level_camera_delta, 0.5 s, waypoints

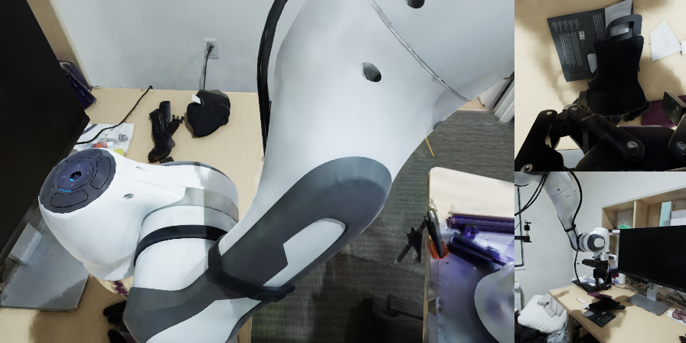R -155 581 190, 0 100 2, -15 2 -99, 88. Camera 723, 0 78 62, 100 0 0

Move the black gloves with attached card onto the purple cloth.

R497503496498500500499
